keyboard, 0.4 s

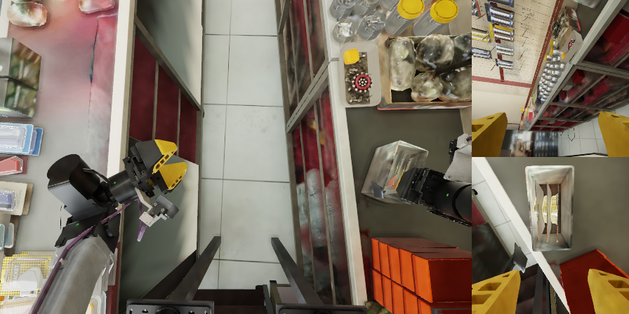R 347 543 0, 12 98 13, 92 -6 -38, 59. L -139 534 64, 86 15 49, 1 95 -30, 83. Camera 697, -4 99 13, 100 4 0

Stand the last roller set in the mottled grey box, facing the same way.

esc
